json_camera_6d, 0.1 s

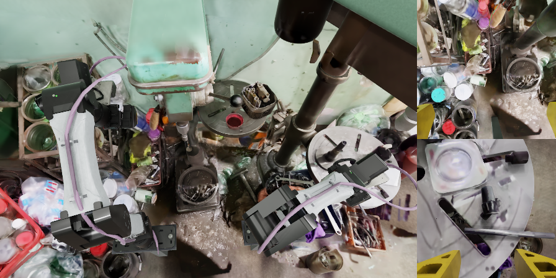R 475 165 767, 58 28 76, 32 78 -53, 45. L -279 -54 683, -2 7 100, 100 -6 2, 94. Camera 1245, 0 -52 -85
{"right": {"position": [0.475, 0.165, 0.767], "rotation": [0.745, -0.557, -0.367, 0.324, 0.783, -0.531], "gripper": 0.045}, "left": {"position": [-0.279, -0.054, 0.683], "rotation": [-0.066, -0.995, 0.071, 0.998, -0.065, 0.022], "gripper": 0.094}}

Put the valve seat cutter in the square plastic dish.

{"right": {"position": [0.508, 0.151, 0.760], "rotation": [0.679, -0.558, -0.477, 0.321, 0.810, -0.491], "gripper": 0.045}, "left": {"position": [-0.279, -0.054, 0.683], "rotation": [-0.066, -0.995, 0.071, 0.998, -0.065, 0.022], "gripper": 0.094}}
